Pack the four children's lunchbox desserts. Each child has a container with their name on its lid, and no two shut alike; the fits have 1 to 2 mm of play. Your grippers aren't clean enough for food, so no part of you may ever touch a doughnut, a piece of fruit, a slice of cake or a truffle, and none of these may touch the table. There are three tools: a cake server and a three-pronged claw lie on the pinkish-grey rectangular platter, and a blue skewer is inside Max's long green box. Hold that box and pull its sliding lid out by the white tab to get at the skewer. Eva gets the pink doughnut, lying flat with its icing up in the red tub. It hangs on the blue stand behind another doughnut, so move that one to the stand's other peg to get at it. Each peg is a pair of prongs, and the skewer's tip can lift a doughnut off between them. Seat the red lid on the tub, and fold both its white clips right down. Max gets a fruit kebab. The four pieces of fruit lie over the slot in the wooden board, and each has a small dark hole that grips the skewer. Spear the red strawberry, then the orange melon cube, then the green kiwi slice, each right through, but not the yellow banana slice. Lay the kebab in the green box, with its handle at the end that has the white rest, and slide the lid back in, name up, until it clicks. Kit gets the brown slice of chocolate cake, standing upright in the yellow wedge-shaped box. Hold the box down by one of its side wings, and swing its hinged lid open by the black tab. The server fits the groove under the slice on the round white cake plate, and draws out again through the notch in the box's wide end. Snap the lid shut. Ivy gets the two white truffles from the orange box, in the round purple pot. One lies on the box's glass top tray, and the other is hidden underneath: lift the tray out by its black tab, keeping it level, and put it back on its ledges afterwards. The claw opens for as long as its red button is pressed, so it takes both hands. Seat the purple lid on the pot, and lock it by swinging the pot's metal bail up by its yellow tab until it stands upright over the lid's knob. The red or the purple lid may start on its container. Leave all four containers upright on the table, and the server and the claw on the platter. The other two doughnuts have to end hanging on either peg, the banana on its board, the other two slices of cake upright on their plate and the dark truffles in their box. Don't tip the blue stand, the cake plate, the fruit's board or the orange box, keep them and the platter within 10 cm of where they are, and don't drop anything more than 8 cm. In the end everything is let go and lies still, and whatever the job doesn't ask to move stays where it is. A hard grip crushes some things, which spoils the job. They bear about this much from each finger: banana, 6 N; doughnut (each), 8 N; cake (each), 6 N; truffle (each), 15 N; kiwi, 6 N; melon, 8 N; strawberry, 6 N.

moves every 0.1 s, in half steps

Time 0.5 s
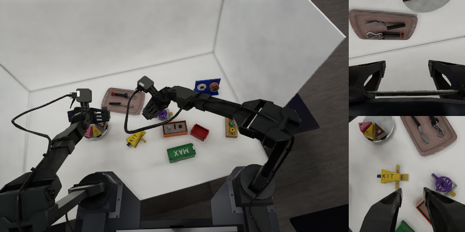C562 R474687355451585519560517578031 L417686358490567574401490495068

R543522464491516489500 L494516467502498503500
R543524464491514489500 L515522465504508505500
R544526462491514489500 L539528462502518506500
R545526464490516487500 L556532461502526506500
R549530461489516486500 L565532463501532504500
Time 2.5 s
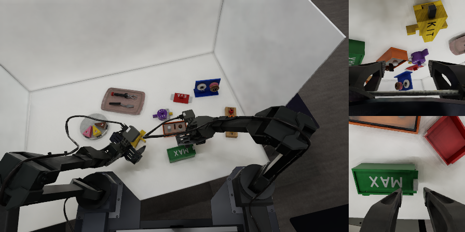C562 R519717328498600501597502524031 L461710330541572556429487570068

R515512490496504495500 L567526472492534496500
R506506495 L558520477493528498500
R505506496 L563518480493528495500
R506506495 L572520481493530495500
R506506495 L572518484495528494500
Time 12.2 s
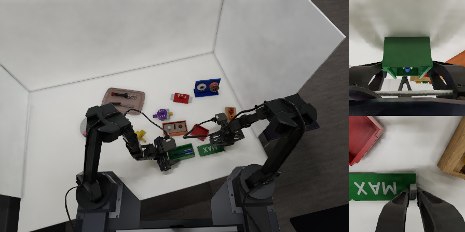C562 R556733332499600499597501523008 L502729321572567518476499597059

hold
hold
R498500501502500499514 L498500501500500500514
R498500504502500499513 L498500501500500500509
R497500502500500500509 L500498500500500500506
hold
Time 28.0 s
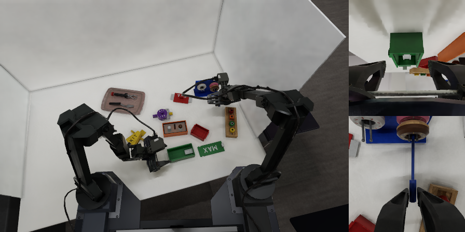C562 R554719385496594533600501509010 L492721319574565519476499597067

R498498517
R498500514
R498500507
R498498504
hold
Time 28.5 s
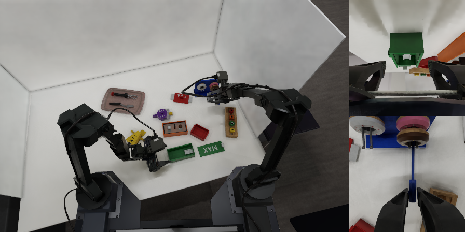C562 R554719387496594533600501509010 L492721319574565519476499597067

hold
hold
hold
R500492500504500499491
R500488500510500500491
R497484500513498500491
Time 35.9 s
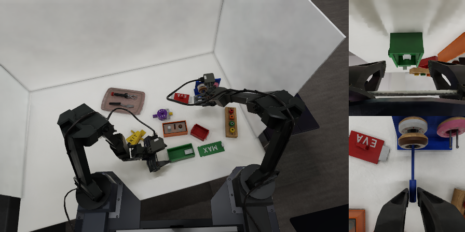C562 R538717385495591540599500511010 L492721319574565519476499597067

R499500511
R499498506
hold
hold
R498496504
R500498503
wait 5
R500504500496500501491
R500510500490500500491
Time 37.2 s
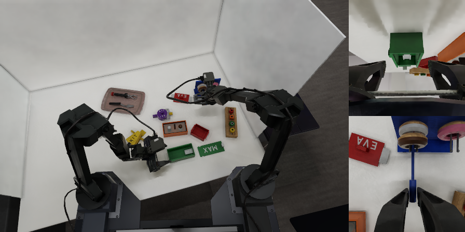C562 R538717386495592539599501512010 L492721319574565519476499597067

R502512496486502498491
R501514494485502497491
R499508496492500499491
R500504497
hold
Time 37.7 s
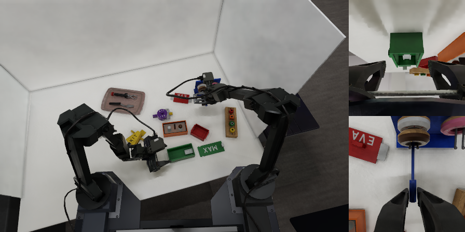C562 R538719385496595532599501511010 L492721319574565519476499597067

hold
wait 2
R502498480
R504500463
R514498453
R517496451
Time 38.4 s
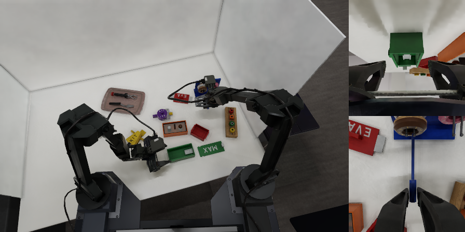C562 R540720380496595532599501511010 L492721319574565519476499597067

R535496470
R558496490
R577498503
R580498508
R551498503
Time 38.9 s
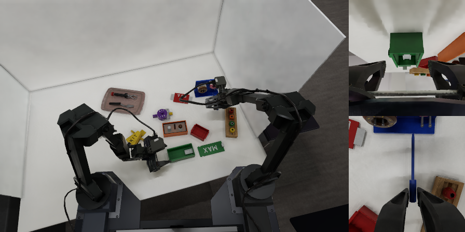C562 R553719380496595532599500512010 L492721319574565519476499597067

R522498515
R506500531
R502502529
R501502527
R497502525
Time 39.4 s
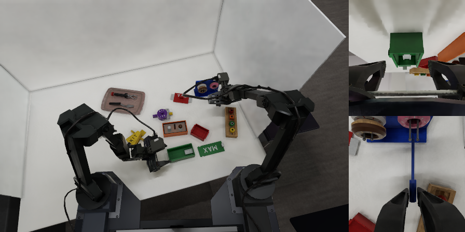C562 R554719385495595532599501512010 L492721319574565519476499597067

R496502527
R497502522
R498500517
R497502515
R497502515
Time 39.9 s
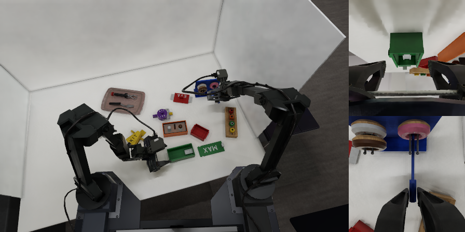C562 R554719390495595532599501512010 L492721319574565519476499597067

R496500518
R498500514
R499500508
hold
hold
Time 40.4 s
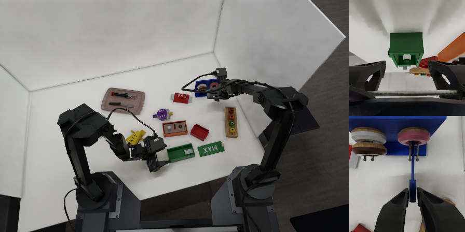C562 R554719392495595532599501511010 L492721319574565519476499597067

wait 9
R500494500504502499491
R498488501510502500491
R499486498513500500491
R498480497514500502491
R496484495510500503491
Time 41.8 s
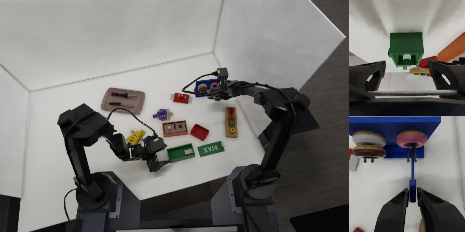C562 R554718393496592538599500511010 L492721319574565519476499597067

R495488497507500502491
R495492497
R496494495
R495492497
R495492497
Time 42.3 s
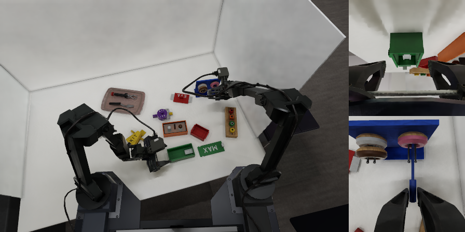C562 R554717393495592540599500510010 L492721319574565519476499597067

R498496497
R498500497
R496500498
R496500498
hold
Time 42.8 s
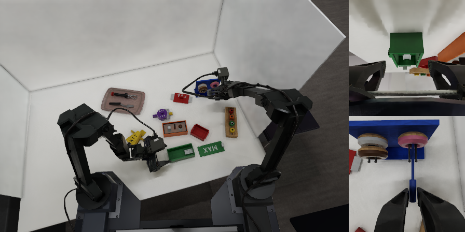C562 R554717392495591540599501510010 L492721319574565519476499597067

hold
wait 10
R504498499
R506496498
R507498489
R508500481
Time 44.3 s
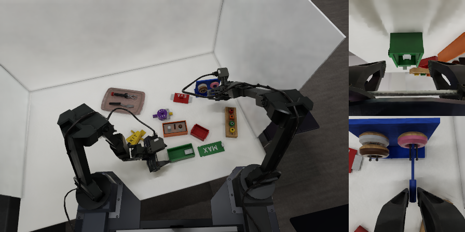C562 R554716391495592540599501511010 L492721319574565519476499597067

R508498478
R509500475
R509500475
R507500477
R506502475
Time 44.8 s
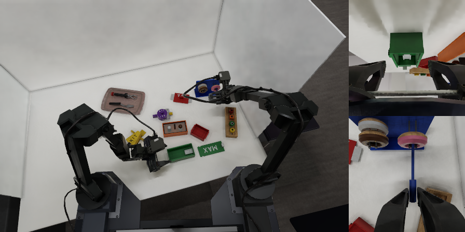C562 R555716386495591540599501511010 L492721319574565519476499597067

R507502477
R509502467500496500491
R510504458
R513506462502490499491
R518506471503486500491
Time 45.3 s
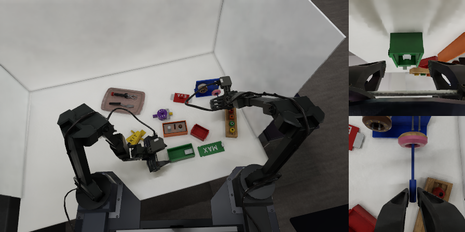C562 R556716379493591541599500517010 L492721319574565519476499597067

R518506478503486500491
R524508479503492500491
R517506476501490502491
R510506474501490502491
R509506473500492503491
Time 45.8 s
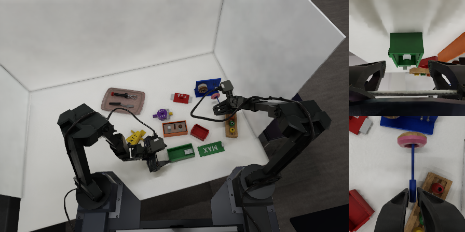C562 R557716374487590542595500530010 L492721319574565519476499597067

R508506471500492503491
R503508459498484501491
R500510449498480501491
R498510440497478502491
R497510438495478504491
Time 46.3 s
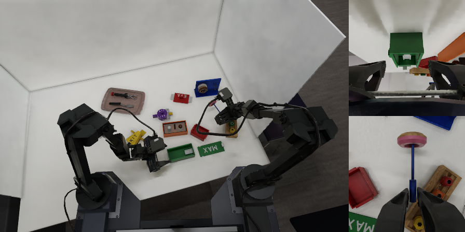C562 R556717364479589540587499549010 L492721319574565519476499597067

R497510436495476504491
R496510437495476504491
R493512434495474504491
R492512435494472502491
R493512434496472501491
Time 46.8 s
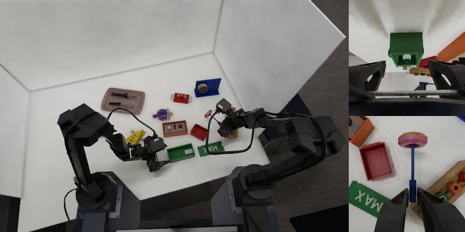C562 R554717351470589534573499569010 L492721319574565519476499597067

R494512438496474501491
R497510454494484502491
R499512460494486502491
R497512461494486499491
R497512461493486501491
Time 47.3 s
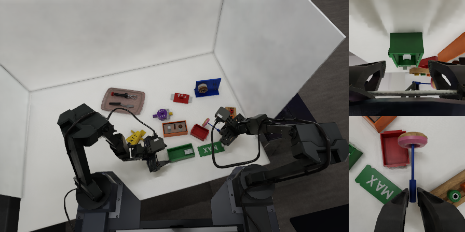C562 R553717343465589529562498579010 L492721319574565519476499597067

R498512466494488499491
R499512473494492499491
R499516476492494496491
R499520476489494493491
R496522475487492490491
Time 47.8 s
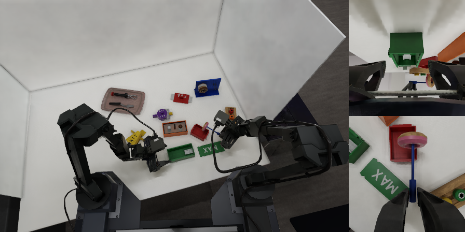C562 R553718339466591525557498582010 L492721319574565519476499597067

R496522475486490488491
R496518482490492490491
R498512491493494495491
R501510494
R501508494
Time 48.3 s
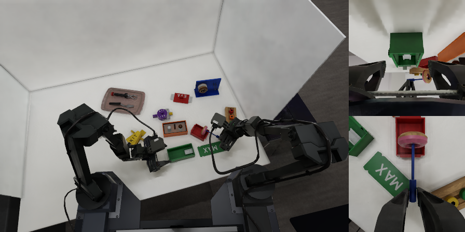C562 R553720337470593520554499584010 L492721319574565519476499597067

R500508497
R500508497
R500506497
R500504497
hold
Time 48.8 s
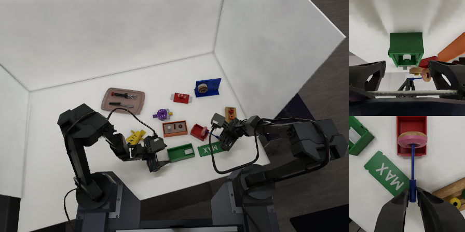C562 R553721337470593519554500584010 L492721319574565519476499597067

hold
hold
R500502500498500494491
R498502501494500489491
R497502502493496485491
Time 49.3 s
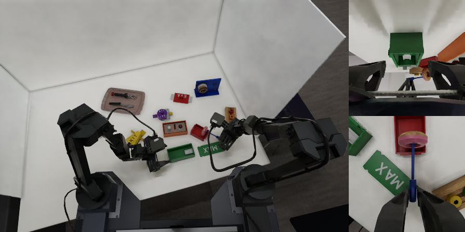C562 R553721337474595517556501583010 L492721319574565519476499597067

R494504499492492483491
R493504501492492483491
R494504502492492483491
R492502503492492483491
R492500503492494483491
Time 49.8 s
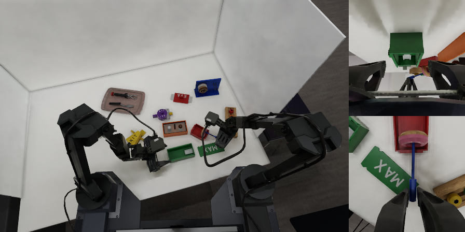C562 R552722337486599508556501583010 L492721319574565519476499597067

R492498503491494482491
R491498505489494480491
R494498502494494487491
R495498504499494493491
R497498502
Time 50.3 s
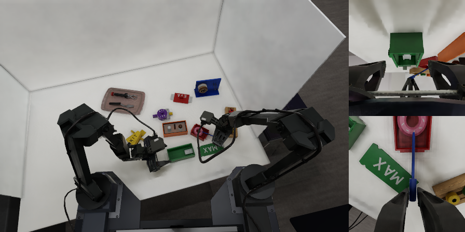C562 R552722337496600503555500584010 L492721319574565519476499597067

R496498501
R496500501
R496500501
R496498501
R497498502
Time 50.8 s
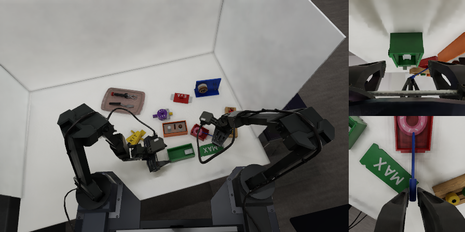C562 R552722337496600503554500584010 L492721319574565519476499597067

hold
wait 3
R512472496500496497491
R522444493498494494491
R527420504500484484491
R526410517503476475491
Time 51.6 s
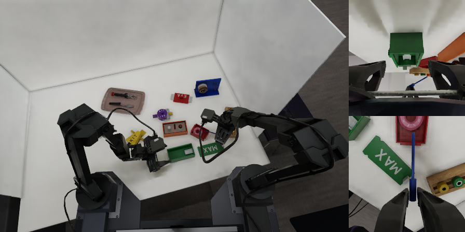C562 R555711338502600503548496588010 L492721319574565519476499597067

R522428528506472469491
R519448531507470467491
R519468533507470467491
R519476533508470468491
R517484535508468468491
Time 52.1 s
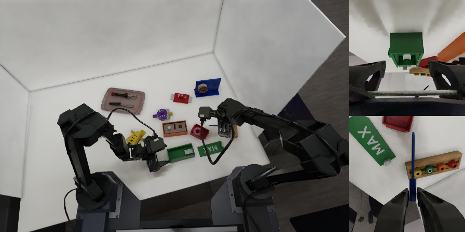C562 R559702345524596512524482595010 L492721319574565519476499597067

R519490533507468467491
R519494533507470467491
R519494536507470467491
R517496535507470467491
R517498535507470467491
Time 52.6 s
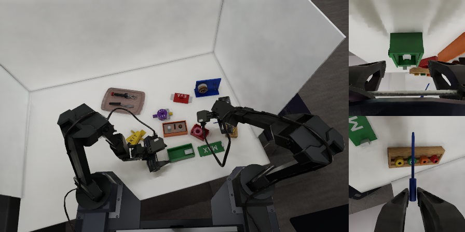C562 R564700352542587525496474597010 L492721319574565519476499597067

R520500535507468467491
R520498535508468465491
R520500532508468465491
R522502528505468465491
R522502528505470465491
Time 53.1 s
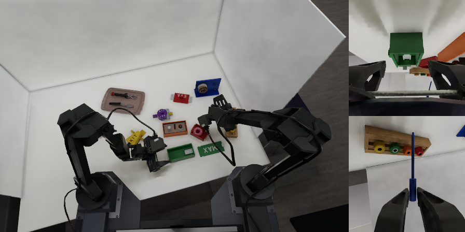C562 R567699361553573542466472590010 L492721319574565519476499597067

R522502528505470465491
R521502529505468465491
R522502528504468463491
R522500528507468464491
R522500528507468464491
